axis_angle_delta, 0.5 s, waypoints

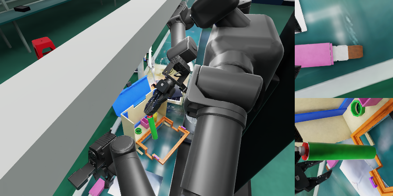R 237 97 236, 34 68 -66, -72 63 28, 14. L 325 382 60, 13 17 -98, 97 -21 9, 50. Camera 47 545 788, 29 -67 -69, -92 -40 0

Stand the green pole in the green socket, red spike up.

right position: 0.0 0.0 0.0; rotation: -0.14 -0.60 -0.79 0.1; gripper: 0.0
left position: 2.2 -0.1 0.4; rotation: -0.34 0.77 0.54 7.3; gripper: 5.0
